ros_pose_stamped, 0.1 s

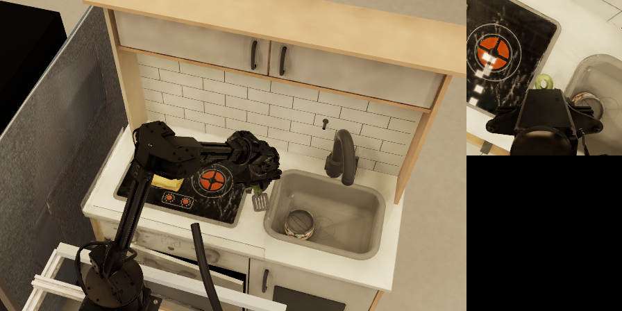R 325 -150 51, 18 11 -98, 51 -86 -1, 22. Camera -333 -337 1066, 56 20 -80, 34 -94 0
pose: {position: {x: 0.3250, y: -0.1498, z: 0.0513}, orientation: {x: -0.960, y: -0.260, z: -0.101, w: 0.032}}
gripper: {position: 0.0223}

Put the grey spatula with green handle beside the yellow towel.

pose: {position: {x: 0.3413, y: -0.0853, z: 0.0557}, orientation: {x: -0.974, y: -0.199, z: -0.101, w: 0.026}}
gripper: {position: 0.0000}
